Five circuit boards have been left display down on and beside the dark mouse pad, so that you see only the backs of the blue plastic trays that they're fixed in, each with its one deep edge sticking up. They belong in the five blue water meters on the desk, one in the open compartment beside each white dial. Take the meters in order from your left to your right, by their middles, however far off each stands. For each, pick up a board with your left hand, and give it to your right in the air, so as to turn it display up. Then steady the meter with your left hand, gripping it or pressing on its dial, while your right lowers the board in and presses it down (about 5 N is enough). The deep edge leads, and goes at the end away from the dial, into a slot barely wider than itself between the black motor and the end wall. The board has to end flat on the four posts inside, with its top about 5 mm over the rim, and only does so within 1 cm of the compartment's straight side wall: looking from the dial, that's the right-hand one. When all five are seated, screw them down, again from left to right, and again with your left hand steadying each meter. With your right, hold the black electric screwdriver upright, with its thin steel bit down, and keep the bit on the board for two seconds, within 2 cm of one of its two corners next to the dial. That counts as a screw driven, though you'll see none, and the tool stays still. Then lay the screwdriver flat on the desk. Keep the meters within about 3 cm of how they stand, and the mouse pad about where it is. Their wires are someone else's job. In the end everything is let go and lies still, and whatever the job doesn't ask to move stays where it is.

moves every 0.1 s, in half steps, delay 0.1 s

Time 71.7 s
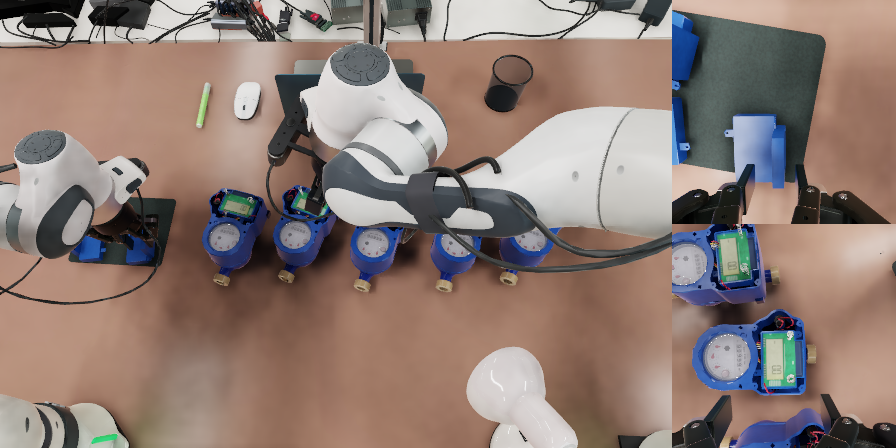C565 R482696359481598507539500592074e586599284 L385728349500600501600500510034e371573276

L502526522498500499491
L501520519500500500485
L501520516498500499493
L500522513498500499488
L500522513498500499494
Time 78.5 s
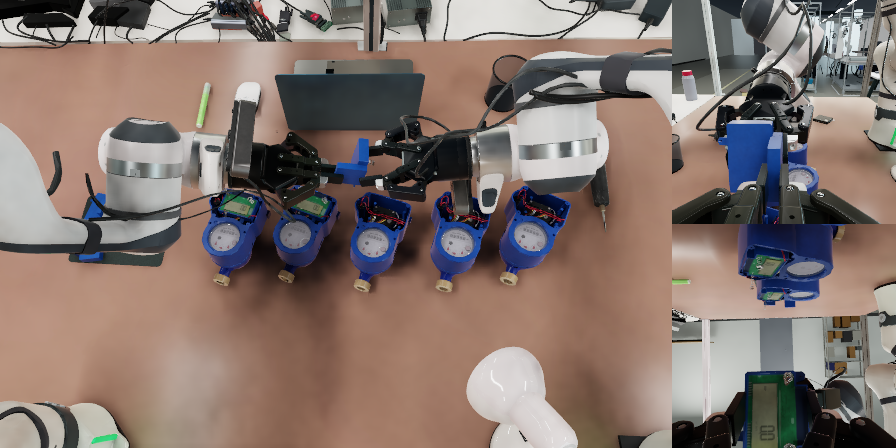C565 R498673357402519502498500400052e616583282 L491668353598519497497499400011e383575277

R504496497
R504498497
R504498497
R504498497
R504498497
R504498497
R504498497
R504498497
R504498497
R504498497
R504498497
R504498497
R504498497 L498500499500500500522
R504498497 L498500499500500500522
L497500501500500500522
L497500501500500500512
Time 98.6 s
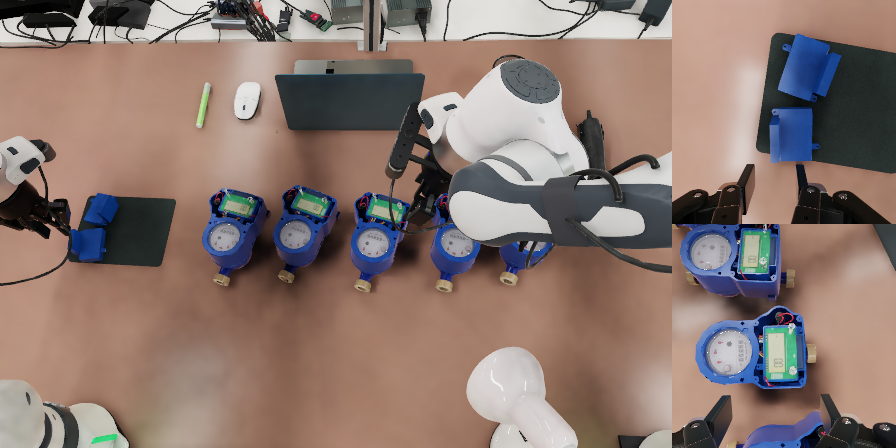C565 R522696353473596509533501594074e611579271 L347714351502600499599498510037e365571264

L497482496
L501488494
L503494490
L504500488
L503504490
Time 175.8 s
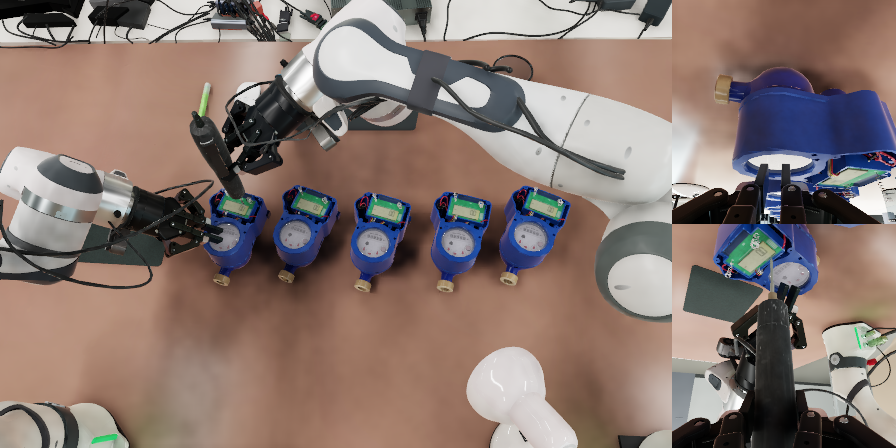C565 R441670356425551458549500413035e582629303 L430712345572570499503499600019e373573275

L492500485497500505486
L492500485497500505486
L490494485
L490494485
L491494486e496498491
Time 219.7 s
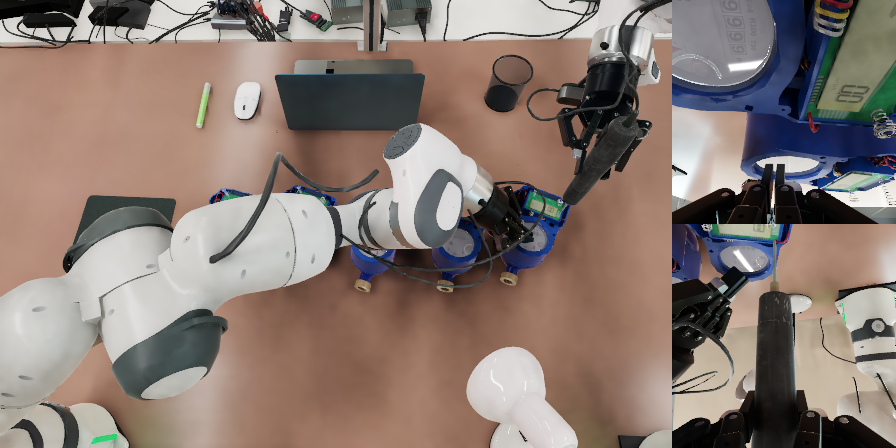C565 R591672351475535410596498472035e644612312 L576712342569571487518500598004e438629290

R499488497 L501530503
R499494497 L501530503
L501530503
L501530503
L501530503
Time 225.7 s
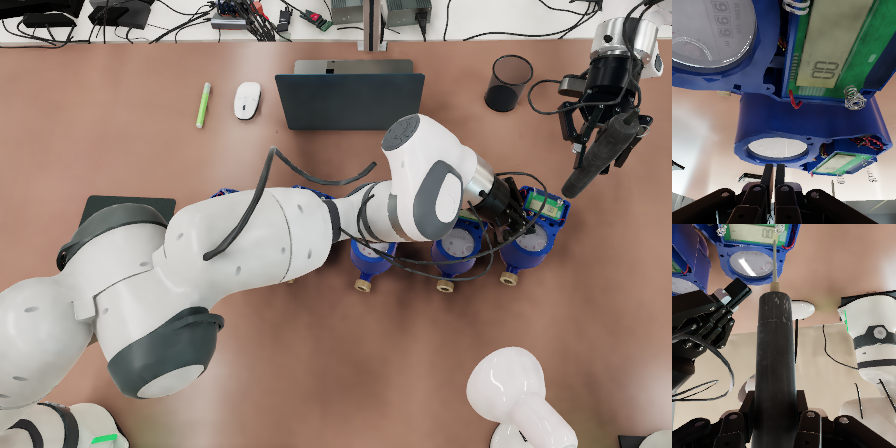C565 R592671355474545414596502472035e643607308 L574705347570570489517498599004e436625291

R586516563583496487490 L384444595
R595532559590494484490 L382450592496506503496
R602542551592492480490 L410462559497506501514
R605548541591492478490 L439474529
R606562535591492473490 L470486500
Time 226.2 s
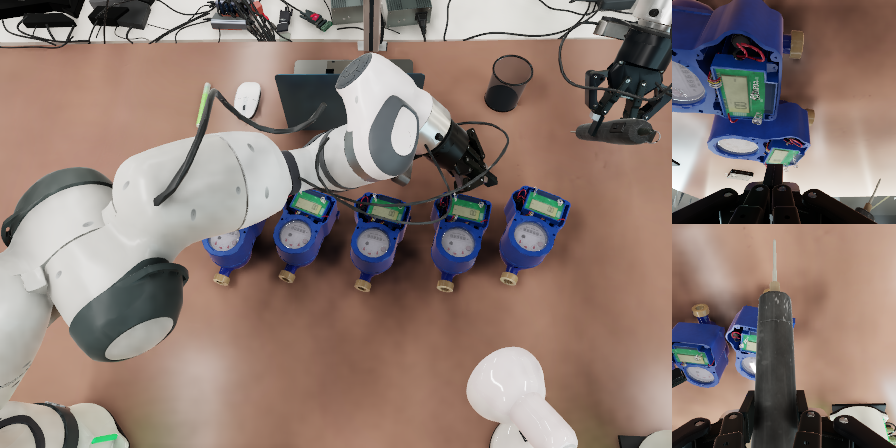C565 R606681377481589459597512480035e643591293 L556696366569571489517499599013e428617297

R607576533592494471490 L490492484500504500491
R601598526584496469490 L500494479500504500486
R578580502558500476490 L500494482498504499487
R573594507552500478490 L499492486
R554566504537502486490 L497492489
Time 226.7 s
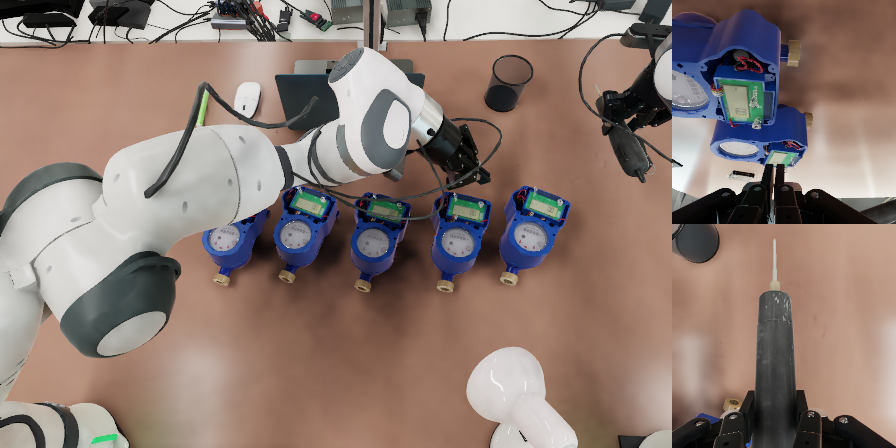C565 R621699388496599511600505493035e640579277 L555697365569572488518500598004e427615297

R551588515535506489490 L497490489
R544612519531510492490 L497492492
R528630519522512496490 L498494495
R512642511510514503490
R506618510500514504490
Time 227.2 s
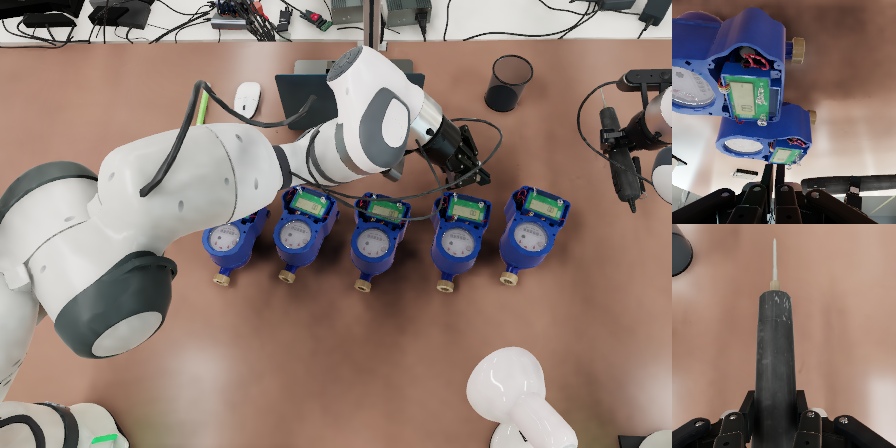C565 R628719389502595532600499498035e642583283 L555695364569571487519500598004e427614297

R508584515498514504490
R512544524499516502490
R516516529501516498490
R518506525501516498490
R518504521501516498490
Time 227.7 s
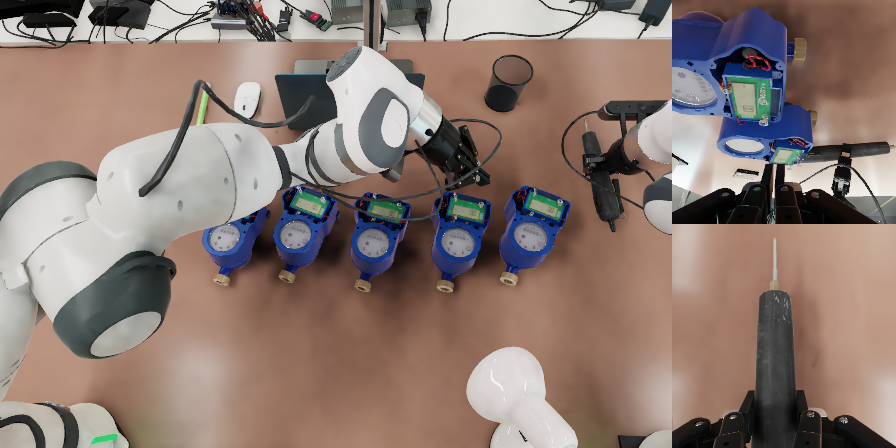C565 R626732389500595531600500498035e643590293 L555695364569571487519500598004e426614297

R518510518501516498490
R518514516500516500490
R518518516500516500490
R518520518500516500490e487514520
R518520518500516500490e485514519
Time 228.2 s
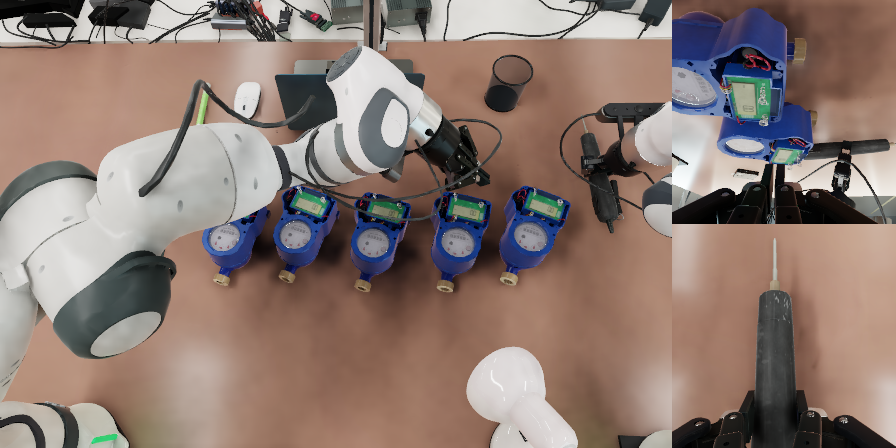C565 R627735389500595531600500498035e642591295 L555695364569571487519500598004e426614297

R516518517500516500490
R515514519500516500490
R515508519500518500490
R518504518500518500490
R518502516500518500490
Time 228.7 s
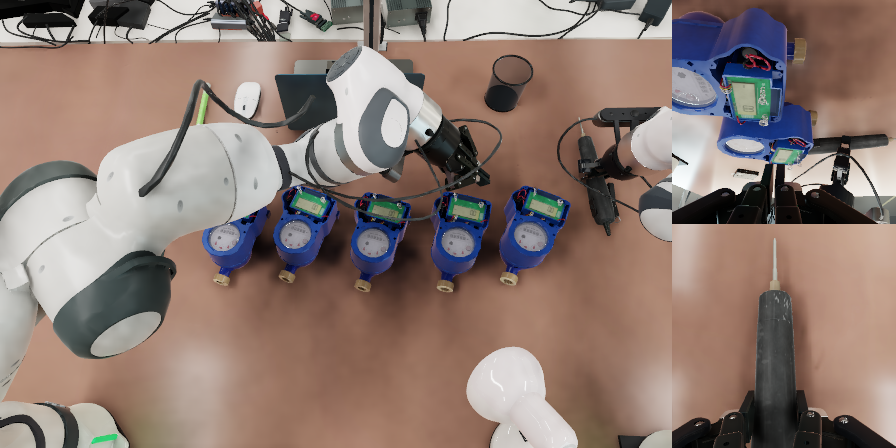C565 R626737389500595531600500499035e641593297 L555695364569571487519500598004e426614297

R518502516500518500490
R518502514500518500490
R518502514498516499490
R516502513498514499490
R511502508498510499490
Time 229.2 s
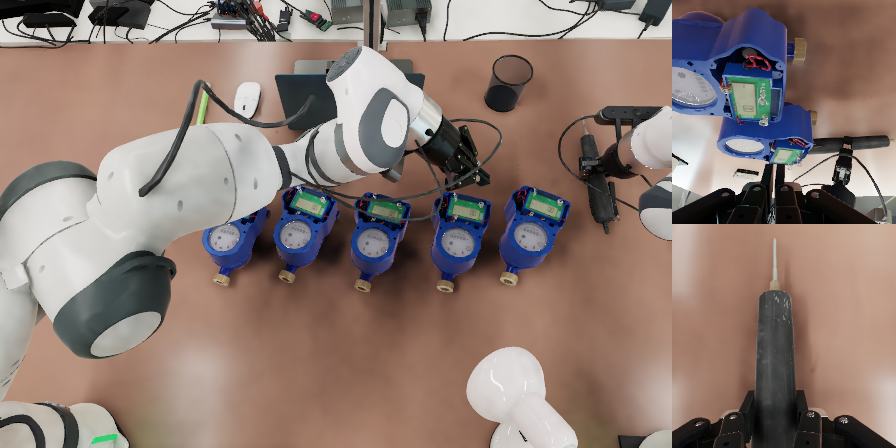C565 R628737391501595532600500494035e640593297 L555695364569571487519500598004e426614297

R509502505498506499490
R504502500
R502502496
R500502496
R500502496
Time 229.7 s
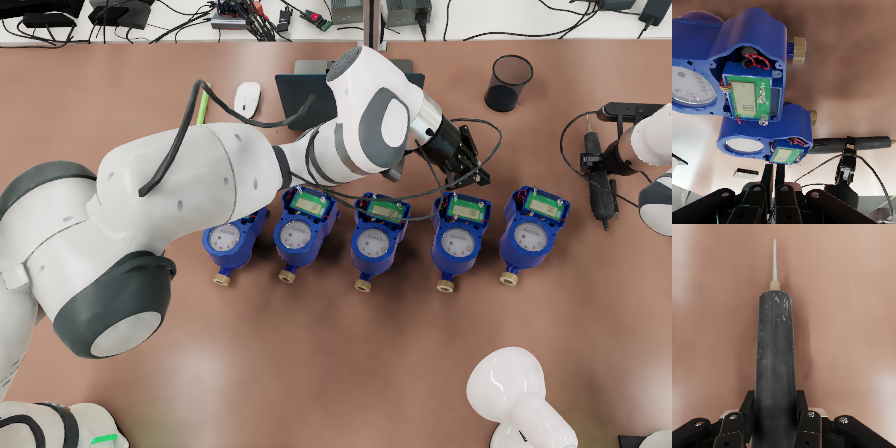C565 R629737392503595532600500491035e640593298 L555696364569571487519500598004e427614297

R500502496
R500502496
R500502496
R500502496
R500502496
R500502496
R500502496
R500502496
R500502496
R500502496
R499500497
R498498499
L500500500500500500514
L500500500500500500506
L500500500500500500506
L500500500500500500495
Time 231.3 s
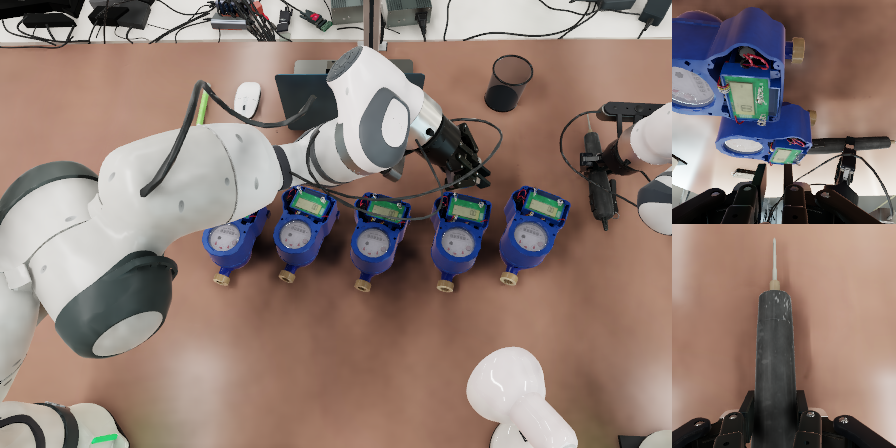C565 R629737392503595531600500491035e640593298 L555696364569571487519500598011e427614297

hold
hold
hold
hold
hold
hold
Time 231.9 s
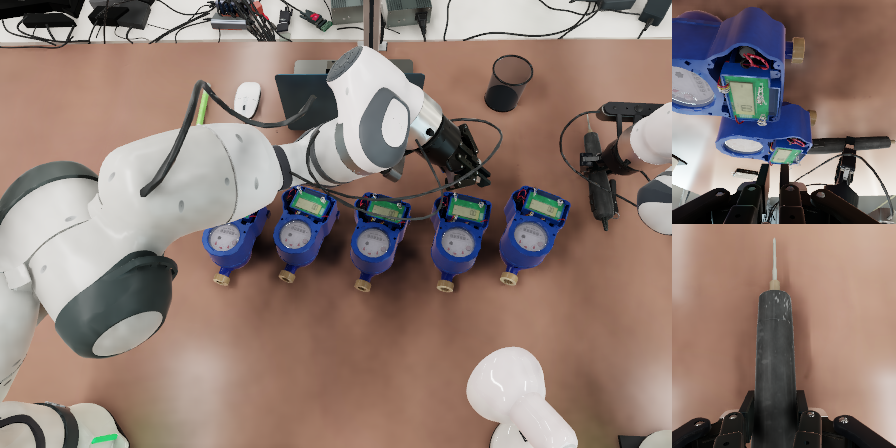C565 R629737392503595531600500491035e640593298 L555695364569571487519500598011e427614297

hold
R500498500502500501514 L500500500500500500513
R500498500502500501513 L500500500500500500513
R500498500502500501513 L500500500500500500513
R500498500502500501506
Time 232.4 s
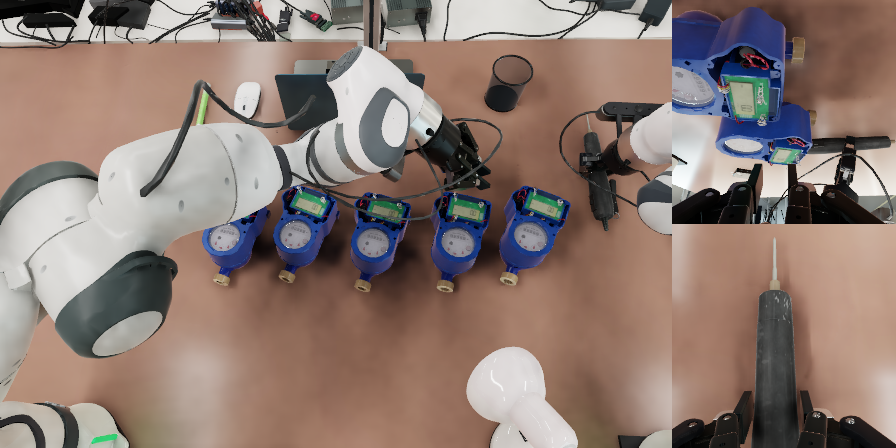C565 R628737392503595531600500491048e640593298 L555695364569571487519500598024e427614297

hold
hold
hold
hold
hold
R504498500
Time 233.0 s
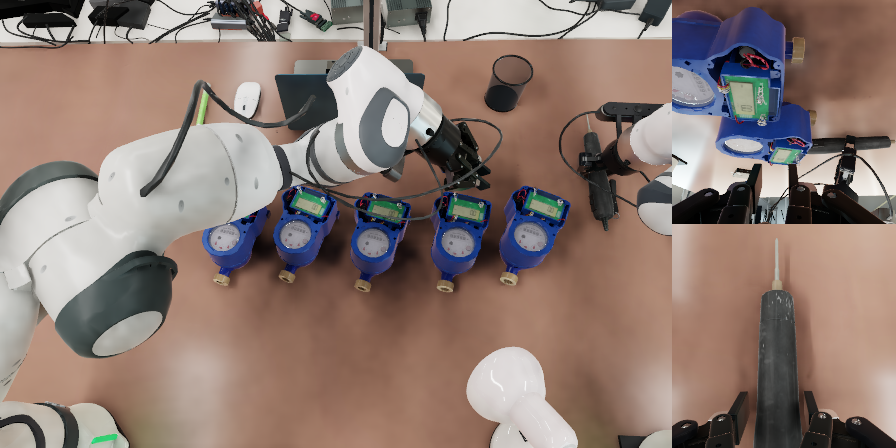C565 R628737392502595531600500492048e640593298 L555695364569571487519500598024e427614297

R504498500
R503494499500500500514 L500500500500500500513
R499490497500500500514 L500500500500500500513
R498472490500500500521 L500500500502500501526
R498454483500500500510 L500500500502500501515
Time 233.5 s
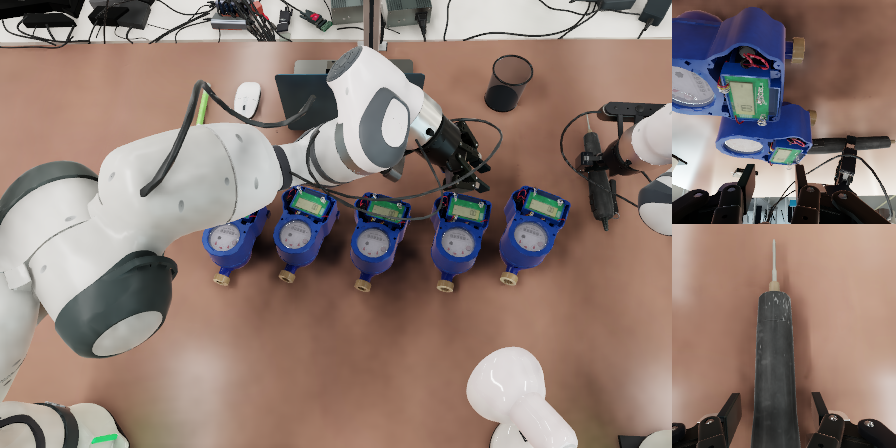C565 R629736392502595532600500491062e641592296 L555695364569571487519500598037e427614297

R497428476500500500507 L500500500502500501526
R499410468 L500500500502500501515
R502390467 L500500500502500501519
R503380468 L500500500502500501508
R503380472 L498500499500500500506
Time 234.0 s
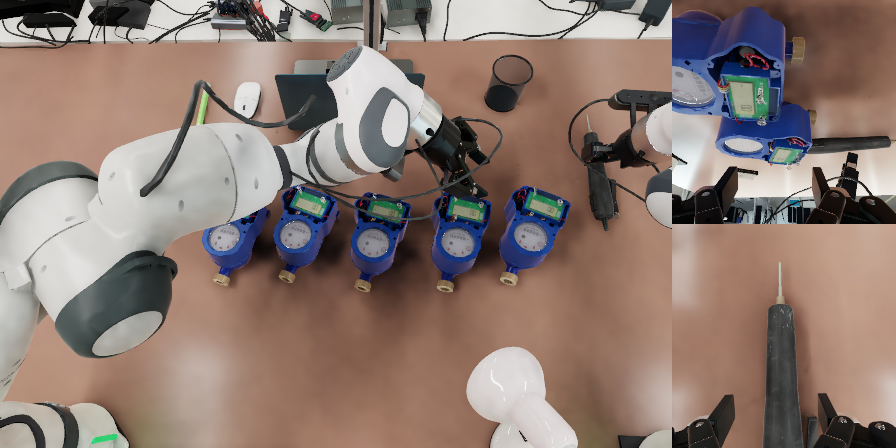C565 R628724390501594533600502491070e641586288 L555695364569571487519500598067e427614297

R505386478496500495500
R503414481
R503440486
R501470489
R499488493
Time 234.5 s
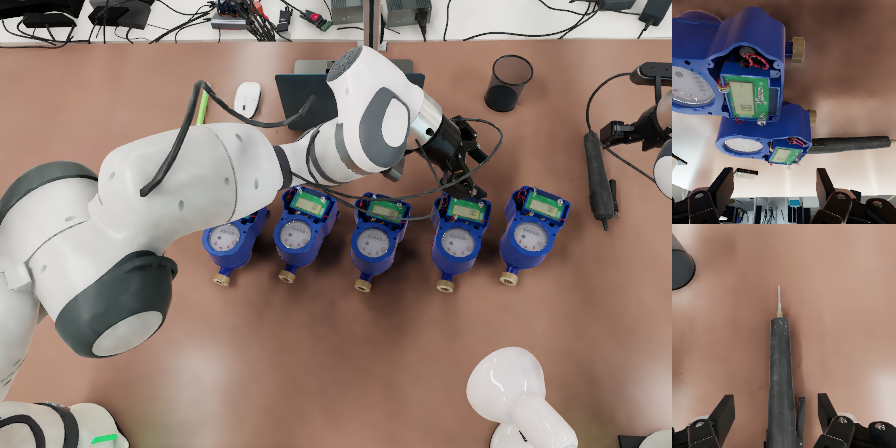C565 R628706388503594533600500491070e638578274 L555695364569571487519500598070e427614297

R498496495
R498496499
R497494501
R496494503
R498494504
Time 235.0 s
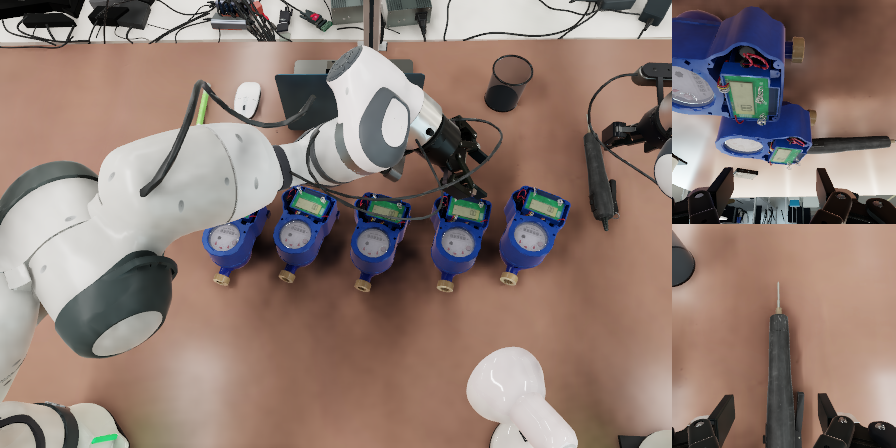C565 R628706386502595531600501491070e637577273 L555695364569571487519500598070e427614297

R500494504
R502494505
R501494507
R500496504
R500500504
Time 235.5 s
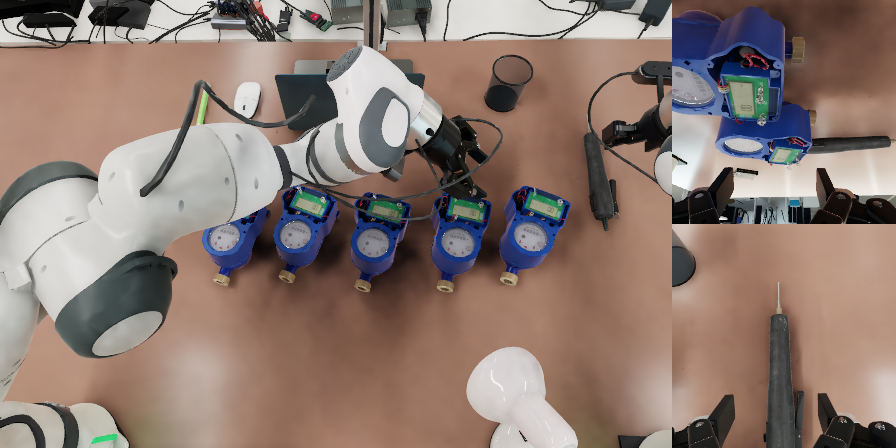C565 R628705386503595531600500491070e637577272 L555695364569571487519500598070e427614297

hold
hold
hold
hold
hold
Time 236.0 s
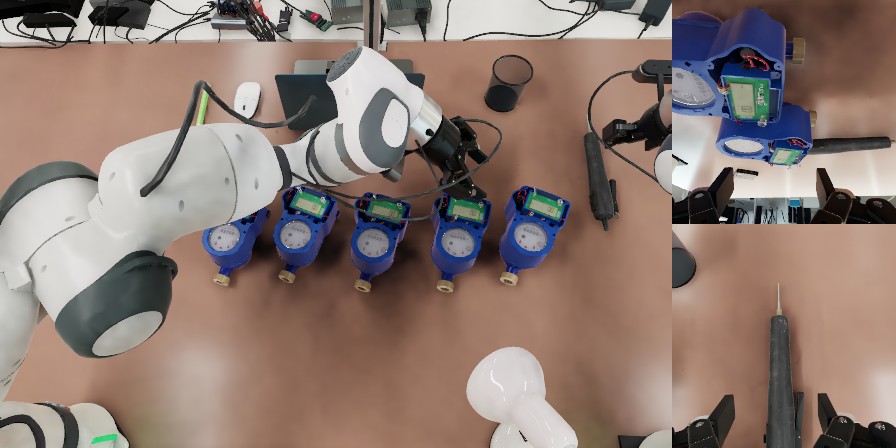C565 R628705387503595531600500491070e637577272 L555696364569571487519500598070e427614297

hold
hold
hold
hold
hold
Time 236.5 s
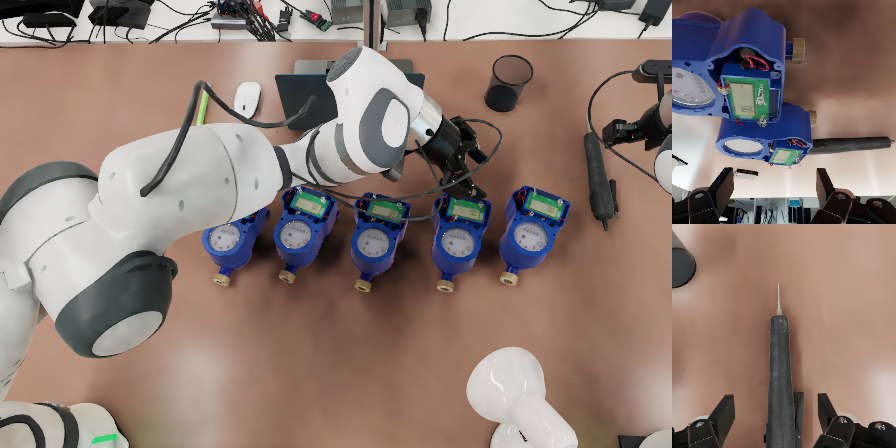C565 R628705387503595531600500491070e637577272 L555696364569571487519500598070e427614297

hold
hold
hold
hold
hold
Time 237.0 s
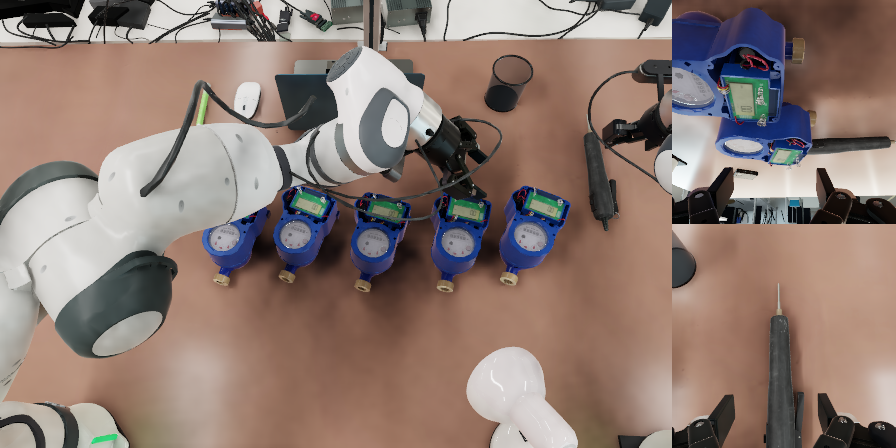C565 R628705387503595531600500491070e637577272 L555696364569571487519500598070e427614297

done
